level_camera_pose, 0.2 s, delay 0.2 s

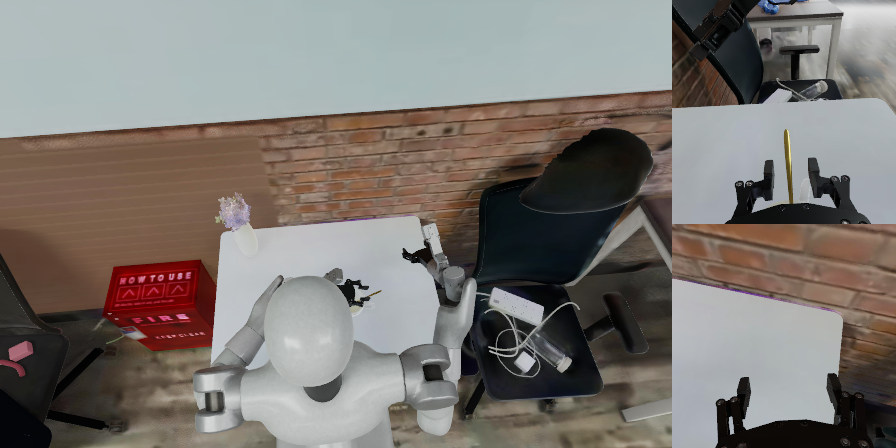R 250 1202 679, -27 56 78, 93 -5 36, 71. L 74 1270 545, 96 27 9, 9 -1 -100, 33. Camera 1389, -1 84 54, 100 2 0
R563800420473556578593495536071 L518817386596527509509499400033

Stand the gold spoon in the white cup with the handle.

L507809386596527509509500400070
